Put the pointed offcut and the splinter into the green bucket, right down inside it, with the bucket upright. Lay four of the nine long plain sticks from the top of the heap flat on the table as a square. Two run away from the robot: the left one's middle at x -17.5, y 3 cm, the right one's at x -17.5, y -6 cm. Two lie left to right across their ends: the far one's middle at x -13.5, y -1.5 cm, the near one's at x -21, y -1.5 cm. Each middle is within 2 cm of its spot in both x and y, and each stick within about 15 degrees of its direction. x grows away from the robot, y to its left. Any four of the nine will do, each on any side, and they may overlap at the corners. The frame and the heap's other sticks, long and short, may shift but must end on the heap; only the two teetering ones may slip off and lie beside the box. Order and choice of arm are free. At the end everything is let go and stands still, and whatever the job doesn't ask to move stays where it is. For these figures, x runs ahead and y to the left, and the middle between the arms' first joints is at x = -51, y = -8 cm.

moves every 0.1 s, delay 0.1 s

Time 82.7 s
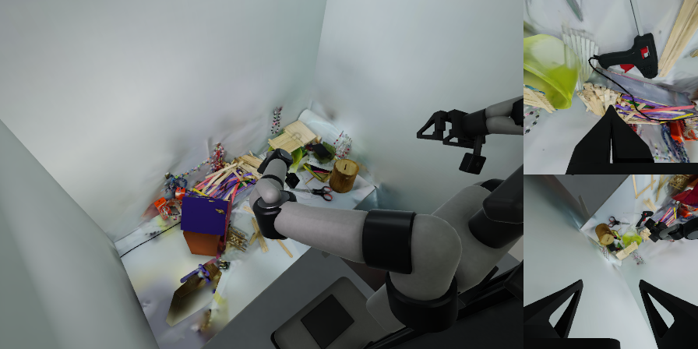C551 R613630389465583544407466490089e692613313 L506711423472590534445514418000e511623327

L499503504
L499503504
L498504504
L498502503501500501520
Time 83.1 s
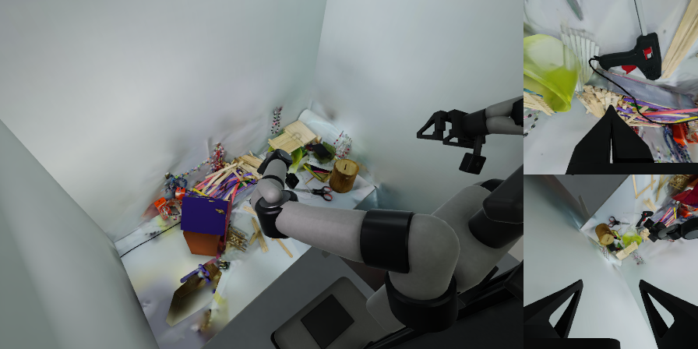C551 R613630389465583544407466490089e692613313 L506713424472590534445514418000e512624328

L499500502501500500520
L500498502501500500515
hold
hold
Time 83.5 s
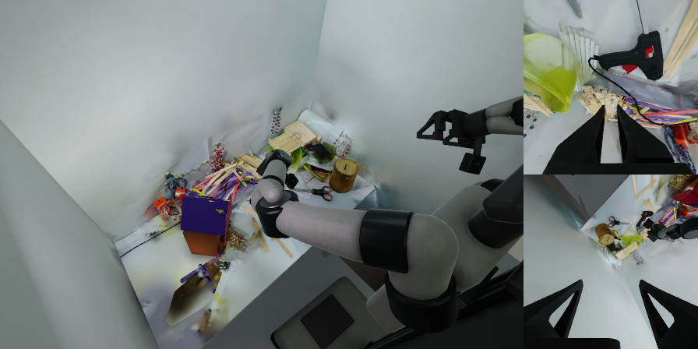C551 R613630389465583544407466490089e692613313 L505713424472589535445514418019e512625328

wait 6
L500504501503501498500
L501507502505501497500
L501511499504501497500
L500510497503500497500
